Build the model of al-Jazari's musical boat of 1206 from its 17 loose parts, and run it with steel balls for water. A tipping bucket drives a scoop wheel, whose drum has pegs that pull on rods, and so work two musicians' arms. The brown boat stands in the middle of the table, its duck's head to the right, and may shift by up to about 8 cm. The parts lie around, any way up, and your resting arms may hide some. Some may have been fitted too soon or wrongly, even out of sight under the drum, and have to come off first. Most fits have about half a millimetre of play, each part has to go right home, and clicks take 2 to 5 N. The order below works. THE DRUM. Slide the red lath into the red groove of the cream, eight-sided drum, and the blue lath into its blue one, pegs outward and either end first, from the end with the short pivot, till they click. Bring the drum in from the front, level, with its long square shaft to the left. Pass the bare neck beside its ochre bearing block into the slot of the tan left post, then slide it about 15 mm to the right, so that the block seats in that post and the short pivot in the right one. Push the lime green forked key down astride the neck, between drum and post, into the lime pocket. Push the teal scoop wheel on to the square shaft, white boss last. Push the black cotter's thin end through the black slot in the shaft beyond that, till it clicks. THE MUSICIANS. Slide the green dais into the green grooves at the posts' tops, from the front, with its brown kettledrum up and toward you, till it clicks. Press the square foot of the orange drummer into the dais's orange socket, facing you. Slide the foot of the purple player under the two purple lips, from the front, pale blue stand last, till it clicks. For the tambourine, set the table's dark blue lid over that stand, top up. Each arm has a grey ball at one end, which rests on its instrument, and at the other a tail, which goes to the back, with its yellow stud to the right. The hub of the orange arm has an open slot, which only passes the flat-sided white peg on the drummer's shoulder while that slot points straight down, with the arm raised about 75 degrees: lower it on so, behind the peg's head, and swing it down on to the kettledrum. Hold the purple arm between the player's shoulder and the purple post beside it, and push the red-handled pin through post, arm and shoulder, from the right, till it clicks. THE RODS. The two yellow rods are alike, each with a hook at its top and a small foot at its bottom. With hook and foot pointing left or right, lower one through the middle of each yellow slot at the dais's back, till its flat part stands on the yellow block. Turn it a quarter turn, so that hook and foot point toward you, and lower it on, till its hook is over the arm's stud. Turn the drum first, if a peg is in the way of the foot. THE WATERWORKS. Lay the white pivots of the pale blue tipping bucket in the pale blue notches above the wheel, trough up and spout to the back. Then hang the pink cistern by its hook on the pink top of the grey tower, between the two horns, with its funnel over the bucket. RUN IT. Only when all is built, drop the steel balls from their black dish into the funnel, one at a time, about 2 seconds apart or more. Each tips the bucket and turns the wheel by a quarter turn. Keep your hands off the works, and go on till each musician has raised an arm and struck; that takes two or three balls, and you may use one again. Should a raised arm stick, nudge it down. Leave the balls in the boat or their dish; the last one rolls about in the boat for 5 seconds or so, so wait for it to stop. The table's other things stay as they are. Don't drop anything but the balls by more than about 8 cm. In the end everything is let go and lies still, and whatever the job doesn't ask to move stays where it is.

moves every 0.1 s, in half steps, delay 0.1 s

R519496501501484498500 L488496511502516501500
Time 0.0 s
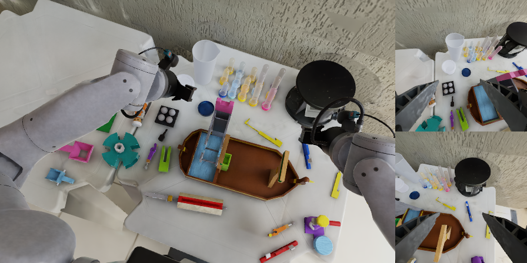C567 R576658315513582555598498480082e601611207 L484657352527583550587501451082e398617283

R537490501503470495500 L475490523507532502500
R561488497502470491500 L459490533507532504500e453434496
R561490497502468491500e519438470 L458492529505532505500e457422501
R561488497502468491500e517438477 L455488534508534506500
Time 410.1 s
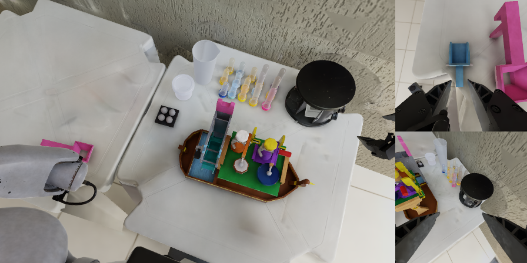C567 R604651316476579557581484556082e604562213 L393719301466593511531500595032e381590274

L496506499498500501468
L498504499498500501468
L500500500
L500500500500500500505
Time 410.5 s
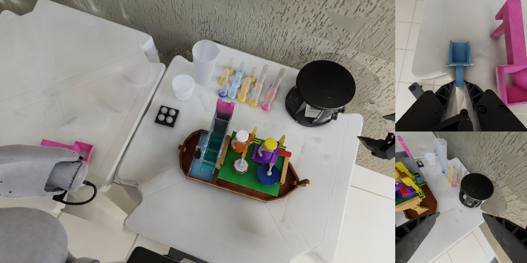C567 R604651316476579557581484556082e604562213 L393720301465593511531500595014e381591274

L500500500500500500505
hold
hold
hold
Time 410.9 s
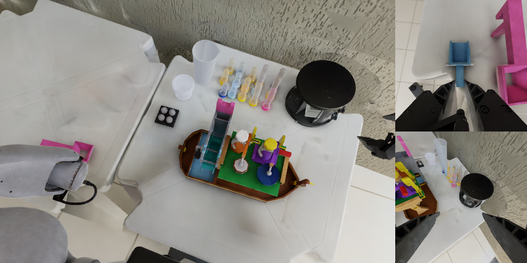C567 R604651316476579557581484556082e604562213 L393720301465593510530501595017e381591274

hold
L500500500500500500483
L500500500500500500483
L500500500500500500488
L500500500500500500488
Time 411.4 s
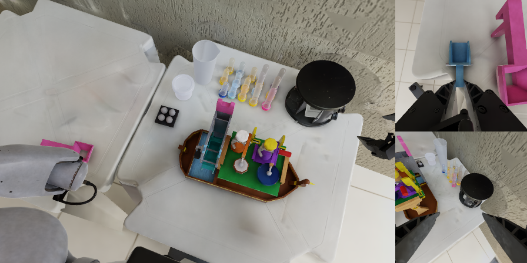C567 R604651316476579557581484556082e604562213 L393720301465593510530501595013e381591274

L500500500500500500488
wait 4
L500480500
L500462500
L498454501499506498490
L498456499497514497490
L492442484493524496490
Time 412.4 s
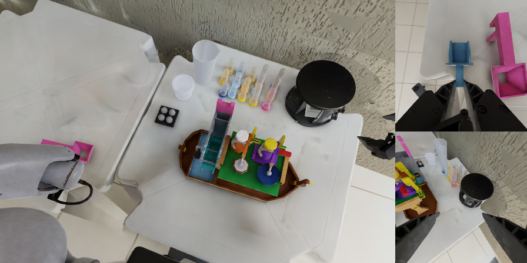C567 R604651316476579557581484556082e604562213 L393713300466593510535502594013e379586269

L485428473490532494490
L492410484492532494490
L504398499494534493490
L535406532500532494490
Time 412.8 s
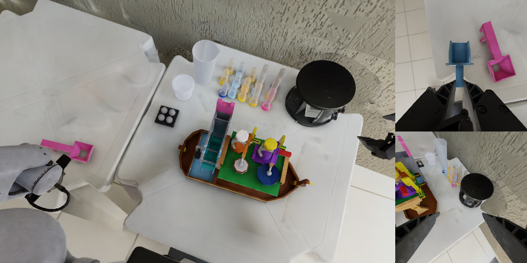C567 R604651316476579557581484556082e604562213 L392698296473596510557507582013e375575256

L553416554501528496490
L565440560503524495490
L559460553505518497490
L561470542501516496490
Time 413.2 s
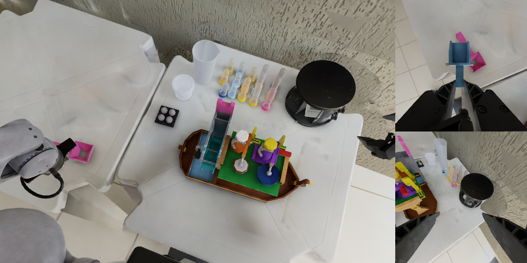C567 R604651316476579557581484556082e604562213 L401683304477596515571506570013e374571250

L543480530501512498490
L545482530503510497490
L558480531501512498490
L570478540501516498490
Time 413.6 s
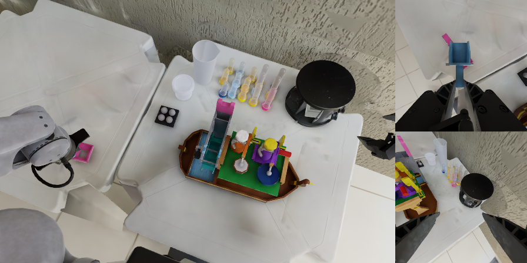C567 R604651316476579557581484556082e604562213 L410679310480596517577505564013e374574255

L548484527501512498490
L550486524501510498490
L560484524501512498490
L574482530503514497490
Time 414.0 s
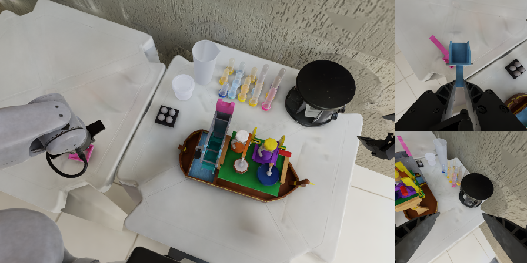C567 R604651316476579557581484556082e604562213 L421676316482597518582505557013e376578262

L549488520501508498490
L554488517501510498490
L562486517502512499490
L578482521501516498490
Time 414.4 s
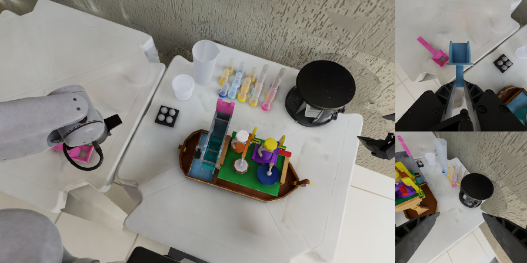C567 R604651316476579557581484556082e604562213 L432674319484597520586504551013e378583269

L553488515501510498490
L552488511501510498490
L562488507502512499490
L577484509503516497490
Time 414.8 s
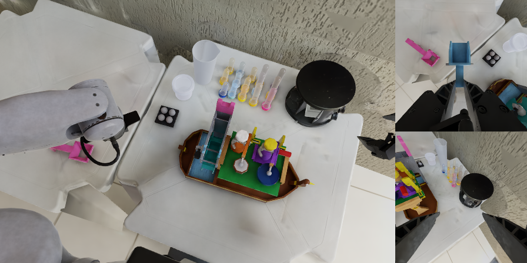C567 R604651316476579557581484556082e604562213 L444671322486597522590503544013e383587278

L553488505501510498490
L552488501502510499490
L565488497502514499490
L580486496501516498490
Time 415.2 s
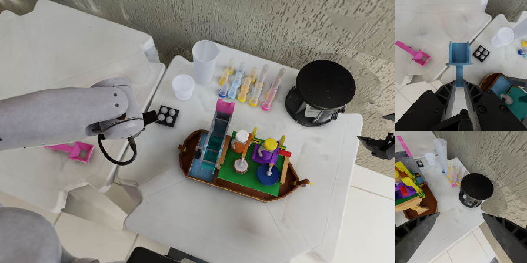C567 R604651316476579557581484556082e604562213 L455669322488596524593503536013e388591285

L553488497501510498490
L552488493501512498490
L562488486502516499490
L575486480502518499490
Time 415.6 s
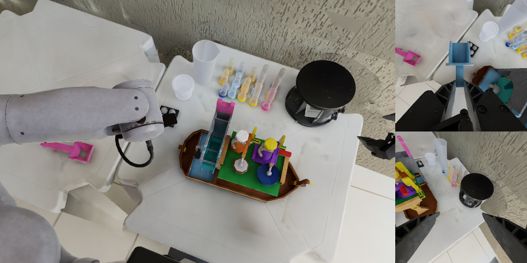C567 R604651316476579557581484556082e604562213 L467667320491596525596502527013e396594293

L550490485500512500490
L547490482499514498490
L556490475500516500490e546482535
L568488468500520500490e559478543
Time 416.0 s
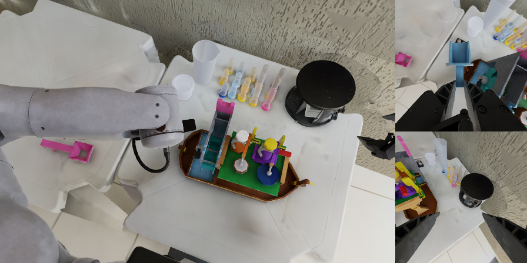C567 R604651316476579557581484556082e604562213 L478665316494596526598502517013e404594299

L549490481502516499490
L543492476502516499490
L551494466500520500490
L556492461499522498490e555474527
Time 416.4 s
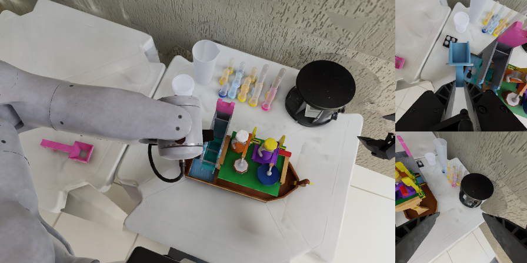C567 R604651316476579557581484556082e604562213 L489664311497596527600502505013e413591305

L535494476499514498490e536466520
L525496483502516499490
L526498479500518500490
L526500475500518500490e532472512
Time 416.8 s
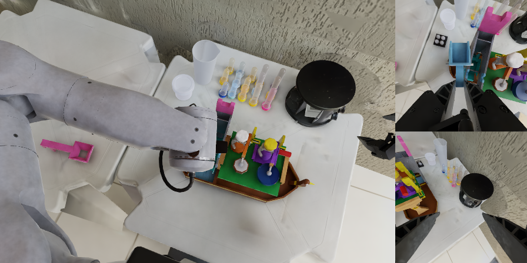C567 R604651316476579557581484556082e604562213 L496663306501596527600501493013e421587309

L522498480500514500490e530464511
L515496488502512501490
L512498491500508500490
L508502490499510498490e511472503
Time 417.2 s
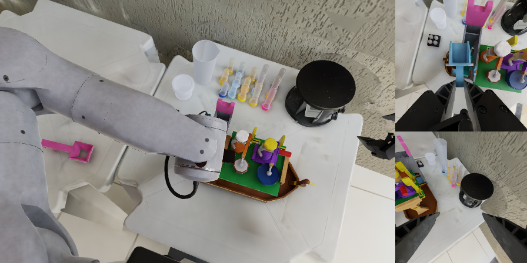C567 R604651316476579557581484556082e604562213 L500663302503596526599501484013e426583311

L508504490499512498490e511466501
L505504495501514502490
L506504492500514500490
L506504492500514500490
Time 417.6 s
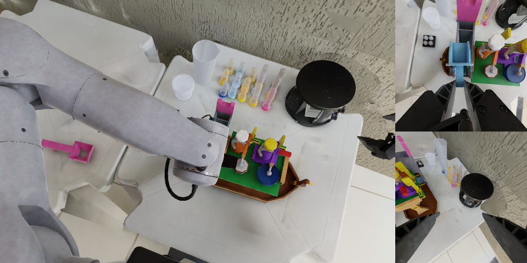C567 R604651316476579557581484556082e604562213 L502664300505597526597501476013e427579311

L504504493500512500490e506482500
L503502495500506500490e506482500
hold
hold
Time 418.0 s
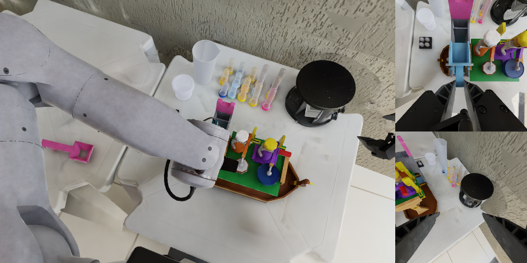C567 R604651316476579557581484556082e604562213 L503664299507596525595501469013e429577311

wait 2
L500506500
L502510499
L502508499
L500508500498500499490
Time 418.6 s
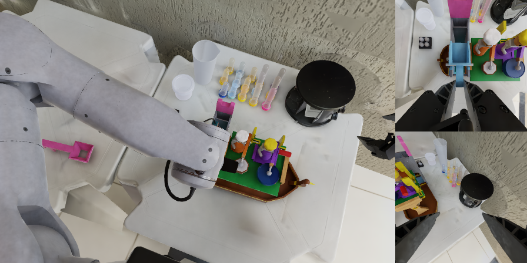C567 R604651316476579557581484556082e604562213 L503665299507596525595501469013e429577311

L501510502
L499508502e504490501
L498504501e506488500
L499500504
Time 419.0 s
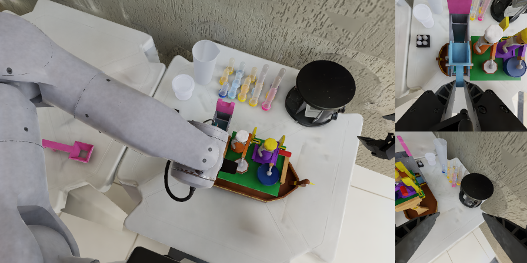C567 R604651316476579557581484556082e604562213 L503667299508597524595500469013e429577311

hold
hold
L502504501
L502506501
L500510500
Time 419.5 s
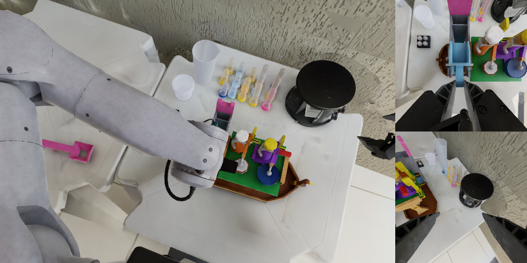C567 R604651316476579557581484556082e604562213 L503667299508597524595500469013e429576311

L499512498
L498512499
L500512500
L500514500
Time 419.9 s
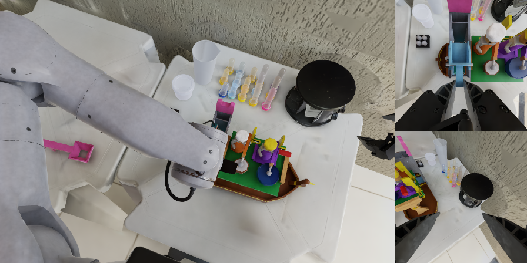C567 R604651316476579557581484556082e604562213 L503669299508597524595500469013e430577312

L499510498
L498510499
L500510500
L499512498e509498502
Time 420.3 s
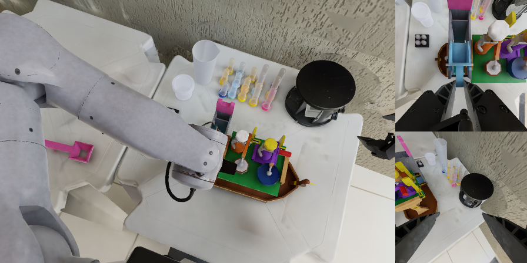C567 R604651316476579557581484556082e604562213 L503670299508597524595500469013e430578312

L499510498e509494502
L498508501
L501508502
L501512502
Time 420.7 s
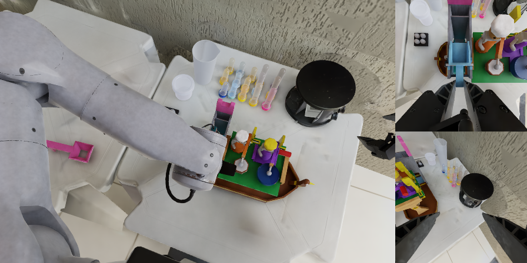C567 R604651316476579557581484556082e604562213 L503672299508597524595500469014e431578312

L500510500
L499504498
L499502498
hold
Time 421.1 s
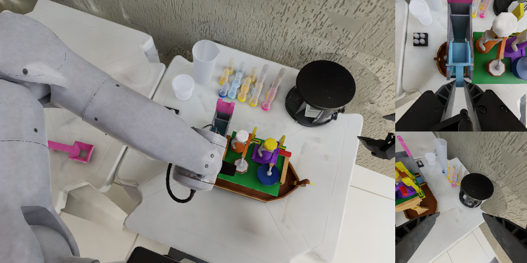C567 R604651316476579557581484556082e604562213 L503673299508597524595500469014e432578312

hold
L499502498498500501514
L499502498498500501509
L499500498500500500506
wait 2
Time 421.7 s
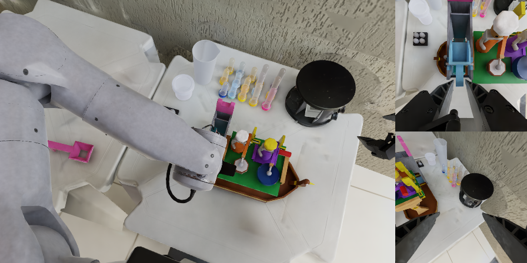C567 R604651316476579557581484556082e604562213 L503674299508597524595500469023e432578312

hold
L499482496
L496462493
L498450492
L500450492
L482454511493498489500
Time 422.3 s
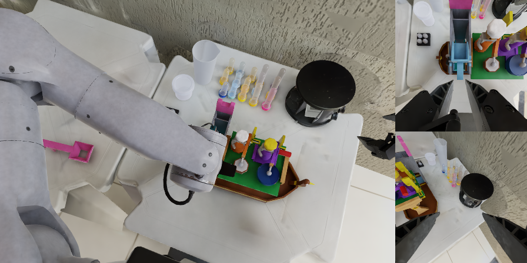C567 R604651316476579557581484556082e604562213 L502668297507597524595500469022e430576312

L464458530484494477500
L449476549485488481518
L445494551491488490518
L443502552494488493510e416528447
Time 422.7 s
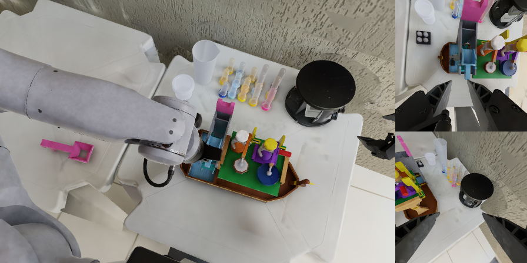C567 R604651316476579557581484556082e604562213 L496661301517597515595488472030e411574305

L464502536497492495500e445524465
L461506533497492497500
L452508539497492497500
L440512549497488497500
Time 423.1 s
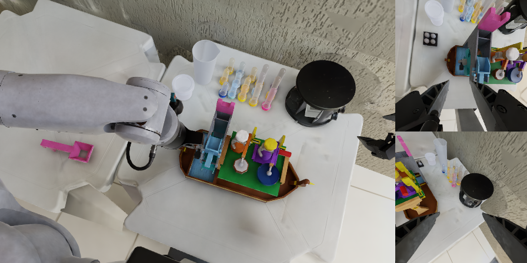C567 R604651316476579557581484556082e604562213 L488661309520597513596483476040e399578297

L461506533497492497500
L458506529498490499500
L447510534500490500500
L437512543500488500500
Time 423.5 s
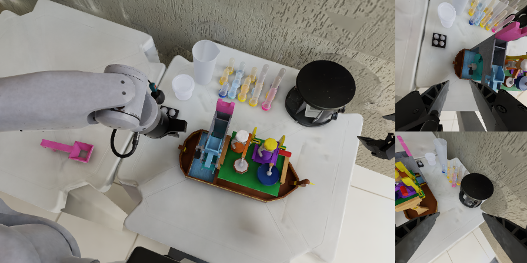C567 R604651316476579557581484556082e604562213 L478663316521597512597481483040e391579290

L460508527499492498500
L457508526500490500500
L443512527501488502500
L432514532501484502500
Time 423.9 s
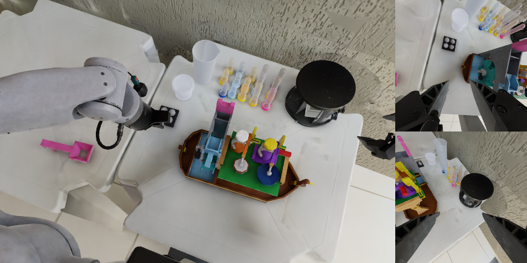C567 R604651316476579557581484556082e604562213 L468665323520597514598481489040e386580283

L456510520500488500500
L454512514501486502500
L440514516503484503500
L426516519503480503500
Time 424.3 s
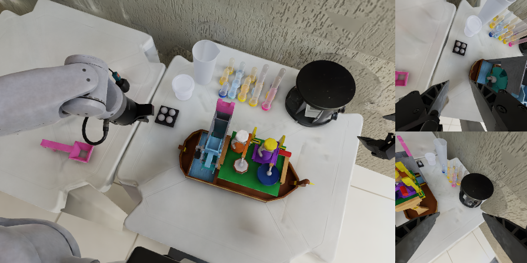C567 R604651316476579557581484556082e604562213 L456668328517597517598483499040e382582277

L451512511501486502500
L452512504501486504500
L438514502503480505500
L426518501503474505500
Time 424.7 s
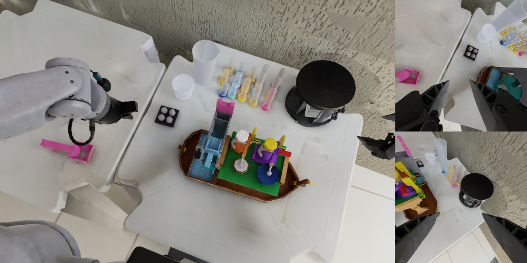C567 R604651316476579557581484556082e604562213 L444670331513597521598485510040e379583270

L454512499503486503500
L455512495503484505500
L440516493506474507500
L441518488503476505500
